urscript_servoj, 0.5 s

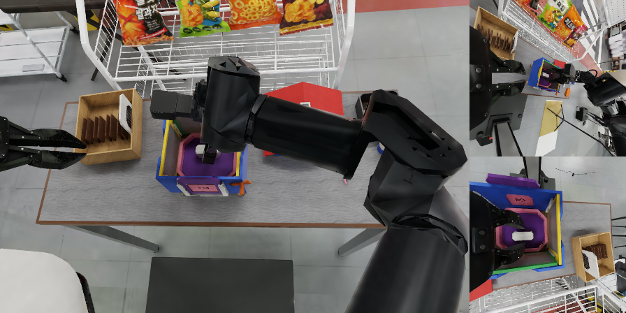R joints -71 -32 83 -101 -24 65 48, 453 -39 104, 1 30 -95, 100 -5 0, 41. L joints -77 85 -78 -128 59 33 -41, 386 177 284, 16 -68 -71, -97 -23 0, 18. Camera 135 -192 839, 37 11 -92, 0 -99 -12
servoj([-1.2431, -0.5547, 1.4405, -1.7592, -0.4119, 1.1371, 0.8368]) # right
rq_move(142) # right
servoj([-1.3382, 1.4794, -1.3604, -2.2265, 1.0312, 0.5815, -0.7136]) # left
rq_move(205) # left

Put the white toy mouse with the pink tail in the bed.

servoj([-1.3551, -0.5751, 1.3987, -1.8594, -0.4602, 1.2562, 0.9132]) # right
rq_move(140) # right
rq_move(202) # left
